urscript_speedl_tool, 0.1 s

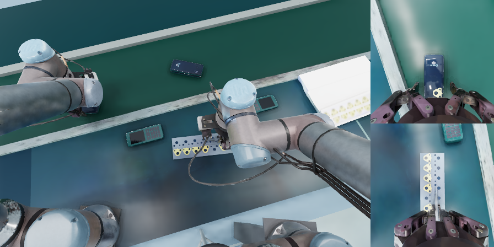R 105 721 248, 0 100 0, -10 0 99, 9. L -422 740 401, 0 100 0, 7 0 100, 88. Camera 748, -3 92 39, 100 3 0

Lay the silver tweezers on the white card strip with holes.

speedl(in_tool([0.000, 0.000, 0.000, 0.00, 0.00, 0.00]), a=5) # right
rq_move(169) # right
speedl(in_tool([0.000, 0.000, 0.000, 0.00, 0.00, 0.00]), a=5) # left
rq_move(0) # left
